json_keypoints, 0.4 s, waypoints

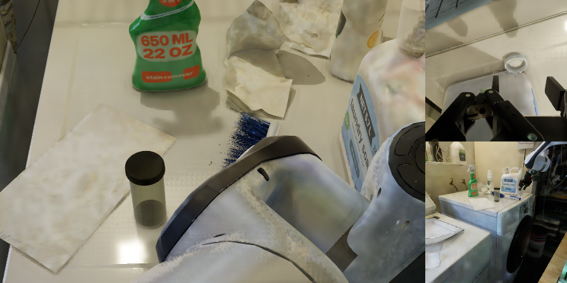R 572 -238 68, 41 -7 -91, 18 98 0, 57. Camera 83 -93 756, 66 9 -74, 15 -99 1
{"arm": {"points": [522.7, -229.0, 176.9, 564.9, -276.0, 67.8, 579.2, -199.8, 68.0]}}

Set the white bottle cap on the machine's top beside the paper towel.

{"arm": {"points": [551.2, -228.5, 122.6, 589.8, -278.8, 13.5, 609.4, -203.3, 13.6]}}
